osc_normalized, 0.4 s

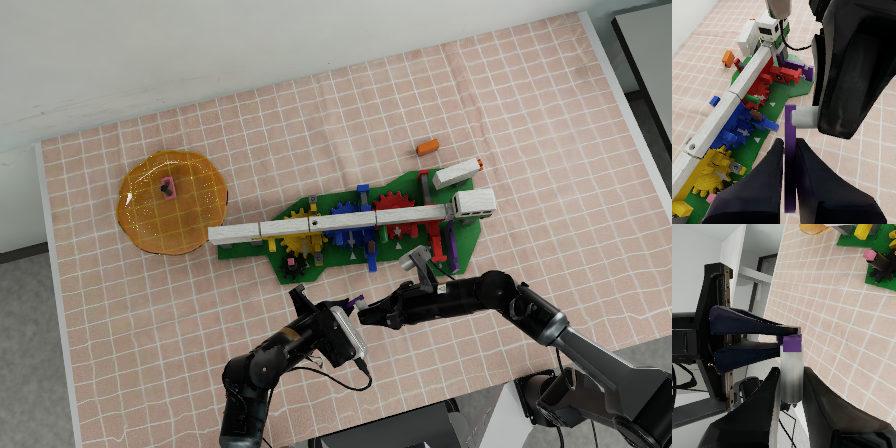R 234 19 254, 10 87 -49, 26 -50 -83, 15. L 258 56 243, 29 -70 -65, -95 -27 -14, 8. Camera 167 97 1180, 25 -7 -97, -27 -96 0

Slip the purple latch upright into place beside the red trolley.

[-0.005, 0.002, 0.005, 0.000, 0.000, 0.000, 1.00, 0.001, 0.001, -0.002, -0.003, 0.003, 0.002, 0.55]
